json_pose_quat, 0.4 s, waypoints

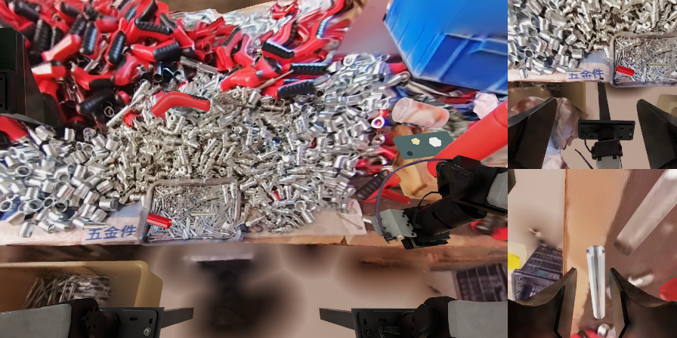R 201 -389 17, -5 13 -99, 99 15 -3, 35. L 282 347 353, 48 0 -88, 2 -100 1, 87. Camera 57 3 598, 49 1 -87, 0 -100 -1
{"right": {"position": [0.201, -0.389, 0.017], "rotation": [0.062, -0.653, -0.754, -0.034], "gripper": 0.035}, "left": {"position": [0.282, 0.347, 0.353], "rotation": [0.005, 0.969, 0.010, 0.246], "gripper": 0.087}}

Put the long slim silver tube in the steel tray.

{"right": {"position": [0.203, -0.390, 0.019], "rotation": [0.054, -0.652, -0.756, -0.037], "gripper": 0.034}}
